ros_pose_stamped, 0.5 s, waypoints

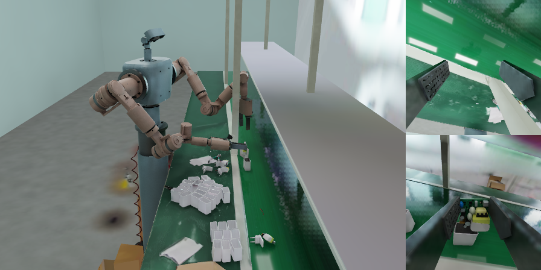R 523 70 133, 94 33 -12, 35 -91 21, 44. L 440 422 130, 6 0 -100, 66 -75 4, 82. Camera 942 -1739 873, -32 88 -34, 94 34 0
right_pose: {position: {x: 0.5229, y: 0.0704, z: 0.1331}, orientation: {x: -0.719, y: -0.203, z: -0.664, w: 0.043}}
right_gripper: {position: 0.0435}
left_pose: {position: {x: 0.4401, y: 0.4224, z: 0.1302}, orientation: {x: 0.934, y: 0.356, z: 0.030, w: 0.010}}
left_gripper: {position: 0.0817}

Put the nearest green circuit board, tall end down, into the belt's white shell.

right_pose: {position: {x: 0.5430, y: 0.0729, z: 0.1208}, orientation: {x: -0.685, y: -0.169, z: -0.696, w: 0.130}}
right_gripper: {position: 0.0376}
